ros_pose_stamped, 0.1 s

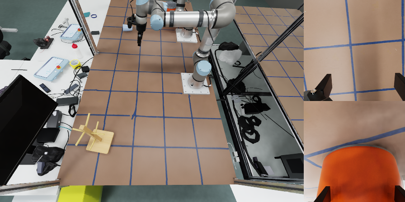R 176 -718 82, 31 68 -67, -91 42 0, 88. L 532 211 317, 9 -1 -100, -7 -100 0, 89. Camera 464 1126 1010, -4 -48 -88, -100 -1 5
right_pose: {position: {x: 0.1761, y: -0.7177, z: 0.0816}, orientation: {x: -0.492, y: 0.768, z: 0.220, w: 0.345}}
right_gripper: {position: 0.0885}
left_pose: {position: {x: 0.5324, y: 0.2107, z: 0.3173}, orientation: {x: 0.998, y: -0.037, z: 0.043, w: 0.003}}
left_gripper: {position: 0.0886}

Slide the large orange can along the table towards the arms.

right_pose: {position: {x: 0.1947, y: -0.7048, z: 0.0827}, orientation: {x: -0.510, y: 0.758, z: 0.225, w: 0.338}}
right_gripper: {position: 0.0881}
